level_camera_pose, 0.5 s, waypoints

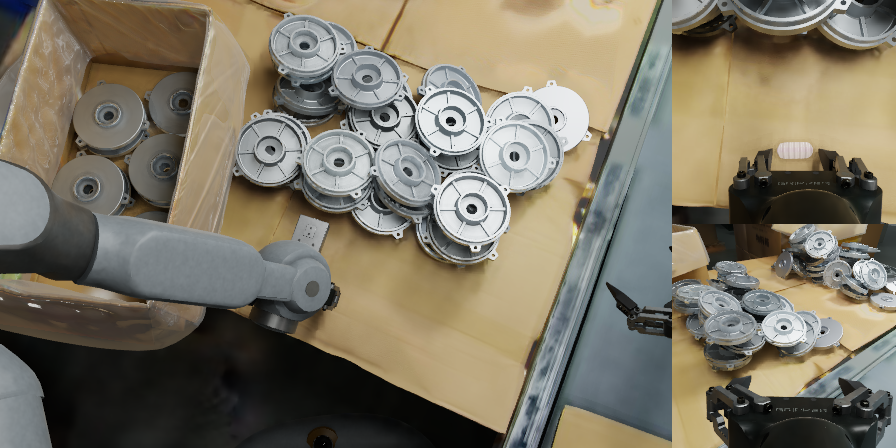R 412 972 222, -40 57 72, 88 0 48, 102. L -41 1130 217, 6 99 16, 95 0 -32, 56. Camera 1140, 0 96 28, 100 0 0
R603743306460557572588500548102 L490783304506599516595500468056

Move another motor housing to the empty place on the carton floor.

L472737309502594534581519444056
